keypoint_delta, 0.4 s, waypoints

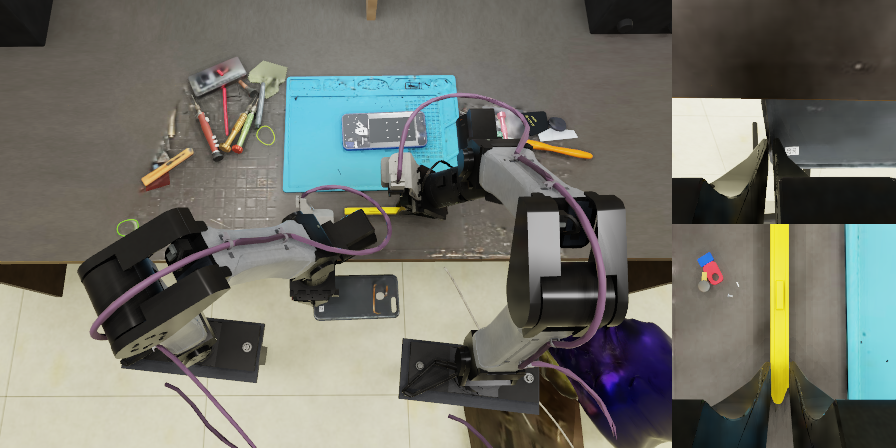R 111 849 270, -75 66 -1, 0 1 100, 11. L -44 896 116, -1 100 -1, 100 1 1, 3. Camera 875, 0 96 27, 100 1 0

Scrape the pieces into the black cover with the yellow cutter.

R493511476502503513502503492 L504500514496501504506501494
